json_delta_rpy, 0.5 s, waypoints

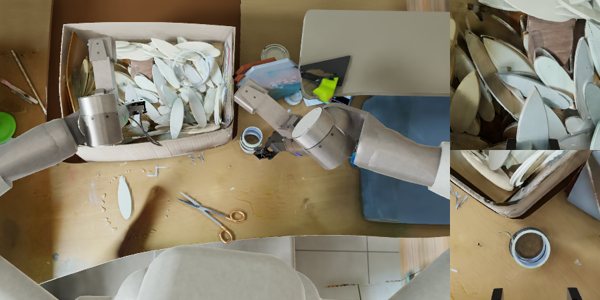R 350 -96 133, 22 26 -94, 77 -64 0, 57. L 425 208 111, 40 -3 -91, 14 -99 9, 28. Camera 104 -7 1080, 23 0 -97, 2 -100 0

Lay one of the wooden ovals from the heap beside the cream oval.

{"right": {"position": {"x": -0.1, "y": 0.2, "z": 0.1}, "grip": 0.83}, "left": {"position": {"x": -18.2, "y": 13.8, "z": 65.5}, "rotation": {"roll": -3.9, "pitch": -3.0, "yaw": -7.9}, "grip": 0.25}}
